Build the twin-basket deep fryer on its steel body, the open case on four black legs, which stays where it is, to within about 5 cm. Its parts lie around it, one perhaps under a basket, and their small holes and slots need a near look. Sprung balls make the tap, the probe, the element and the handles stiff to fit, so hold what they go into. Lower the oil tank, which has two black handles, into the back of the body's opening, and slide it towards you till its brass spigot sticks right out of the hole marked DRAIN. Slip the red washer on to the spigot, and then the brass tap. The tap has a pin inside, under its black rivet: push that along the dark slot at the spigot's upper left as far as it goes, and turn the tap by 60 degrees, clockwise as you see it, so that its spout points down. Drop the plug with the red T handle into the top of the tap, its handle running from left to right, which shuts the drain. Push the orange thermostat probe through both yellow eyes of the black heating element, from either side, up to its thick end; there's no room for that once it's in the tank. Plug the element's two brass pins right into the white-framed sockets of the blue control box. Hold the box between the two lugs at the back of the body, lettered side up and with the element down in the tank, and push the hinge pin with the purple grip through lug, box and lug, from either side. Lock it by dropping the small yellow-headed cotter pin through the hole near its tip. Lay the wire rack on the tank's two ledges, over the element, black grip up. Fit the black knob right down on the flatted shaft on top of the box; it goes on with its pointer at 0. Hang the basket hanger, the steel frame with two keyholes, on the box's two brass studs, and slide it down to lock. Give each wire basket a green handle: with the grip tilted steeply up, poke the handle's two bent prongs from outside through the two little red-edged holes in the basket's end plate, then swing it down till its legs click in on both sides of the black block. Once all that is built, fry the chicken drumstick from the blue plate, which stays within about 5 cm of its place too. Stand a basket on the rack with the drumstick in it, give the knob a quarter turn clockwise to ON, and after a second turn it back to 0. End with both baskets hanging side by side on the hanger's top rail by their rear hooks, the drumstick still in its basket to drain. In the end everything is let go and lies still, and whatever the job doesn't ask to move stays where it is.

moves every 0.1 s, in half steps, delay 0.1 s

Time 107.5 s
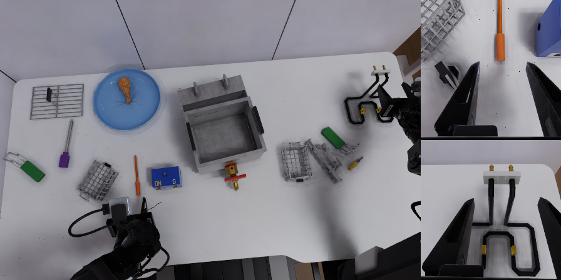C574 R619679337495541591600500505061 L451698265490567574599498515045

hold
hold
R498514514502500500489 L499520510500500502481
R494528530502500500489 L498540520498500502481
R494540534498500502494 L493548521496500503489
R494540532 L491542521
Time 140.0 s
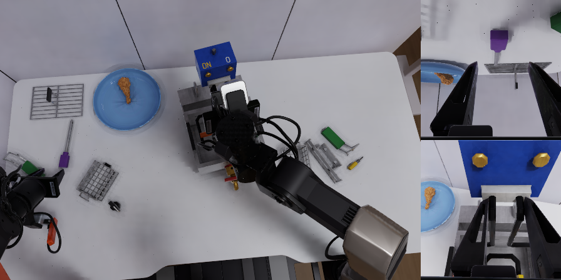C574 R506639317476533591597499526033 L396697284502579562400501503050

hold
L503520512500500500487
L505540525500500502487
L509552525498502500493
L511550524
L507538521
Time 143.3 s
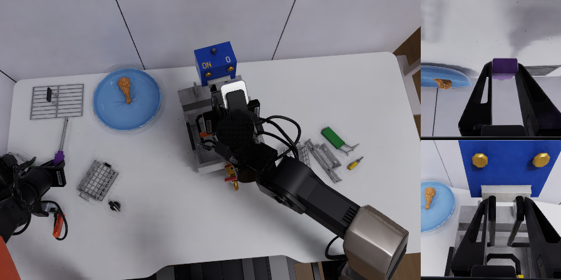C574 R506639317476533591597499526033 L397701291502579562400500504021

hold
hold
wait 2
R498538504 L534460518516518520490
R497576506500502502490 L568420537531536542490
R499608510 L595394548542546549490
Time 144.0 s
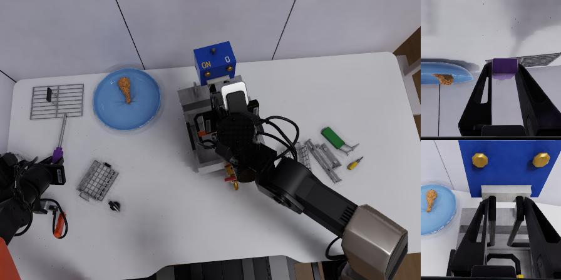C574 R505643318476531592597501525033 L401693296498571570402484513021

R497618512 L597394546542546549490
R496586520 L593408544540546549490
R495564524 L593418544541546547490
R498532518 L594446542539544547490
R499514508 L591470543537544547490
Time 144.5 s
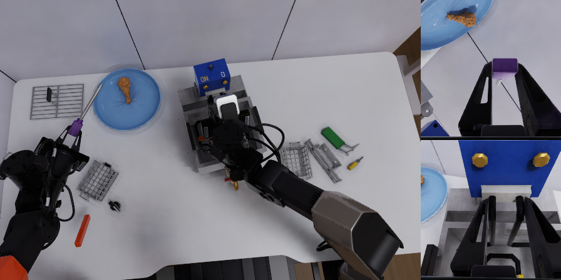C574 R504662322477533591597500525033 L423669308505539592431435532021

R500504500 L594500542535544547490
L593518544535544547490
L594532542534546549490
L590536541534544549490
L572534535526534537490
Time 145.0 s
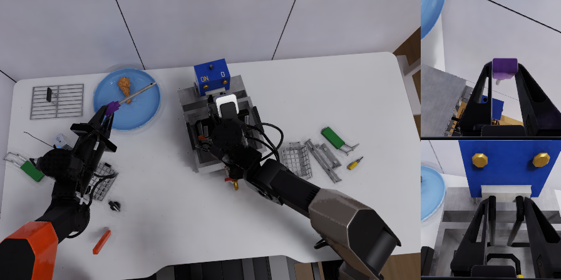C574 R504662322477533591597500525033 L445668319530513594481404519021

L555528527519526526490
L534516518512516516490
L523506513509508509490
L513504506503504504490
L508502503
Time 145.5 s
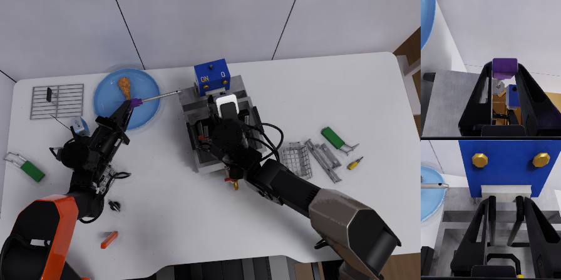C574 R504662322477533591597500525033 L452672322541509591497401511021

L504502500
L504504500
L504504500
L504504500
L504502500
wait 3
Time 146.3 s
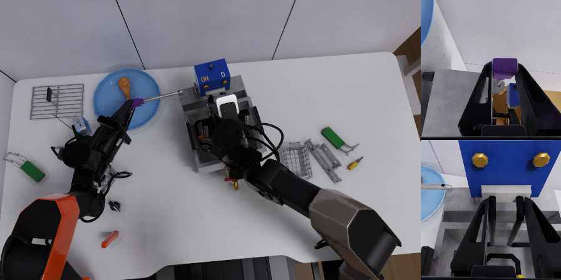C574 R504662322477533591597500525033 L453672322541509591497401511021

hold
R500506502
R500510502502500500490
R500510500
R500510500
R500506502
hold
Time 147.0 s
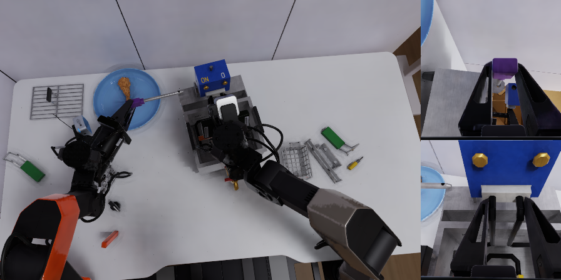C574 R504663322476532592597500525033 L453672322541509591497401511021

hold
hold
hold
hold
hold
hold
